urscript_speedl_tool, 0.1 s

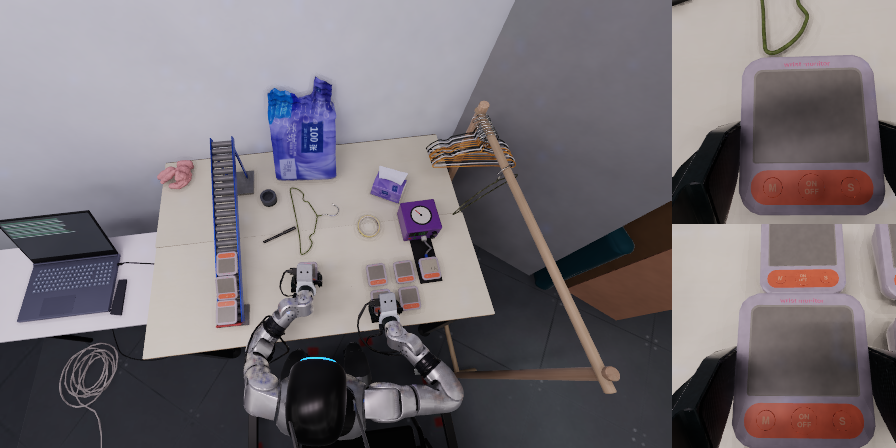R 137 1095 223, -11 67 74, 99 1 13, 70. L -116 1085 315, -2 65 76, 100 0 3, 70. Camera 1145, -1 91 42, 100 2 0

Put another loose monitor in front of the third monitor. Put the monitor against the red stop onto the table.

speedl(in_tool([-0.060, -0.009, 0.040, 0.04, -0.06, -0.02]), a=5) # right
rq_move(79) # right
speedl(in_tool([-0.046, 0.028, 0.051, -0.04, -0.01, 0.00]), a=5) # left
rq_move(79) # left
